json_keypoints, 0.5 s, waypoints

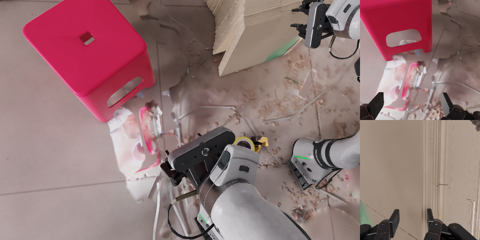R 550 -264 309, 57 -7 -82, 81 -10 58, 47. L 350 319 402, 48 0 -88, -1 -100 0, 89. Camera 403 399 921, 1 -19 -98, -45 -88 17
{"right": {"points": [481.2, -255.2, 406.9, 522.8, -260.4, 289.6, 577.0, -267.0, 328.2]}, "left": {"points": [292.5, 319.5, 507.1, 349.6, 264.8, 401.8, 350.2, 373.4, 401.7]}}

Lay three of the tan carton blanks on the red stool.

{"right": {"points": [487.3, -252.8, 397.7, 529.0, -257.7, 280.4, 582.9, -264.2, 318.7]}}
